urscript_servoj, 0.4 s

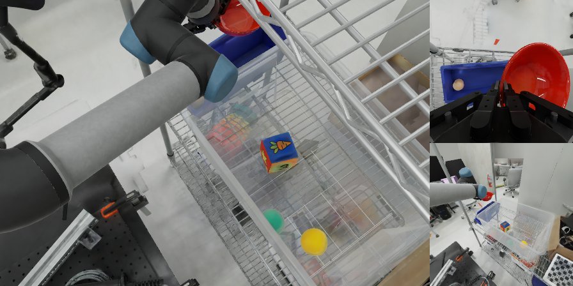R joints -165 -59 78 -134 -85 -76, 715 360 300, 38 20 -90, 92 0 38, 5. Camera 377 -169 1080, 21 32 -93, 84 -54 0
servoj([-2.8739, -1.0213, 1.3595, -2.3393, -1.4751, -1.3258])
rq_move(239)

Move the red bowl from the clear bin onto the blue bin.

servoj([-2.8799, -0.9340, 1.4764, -2.5522, -1.4728, -1.3217])
rq_move(254)
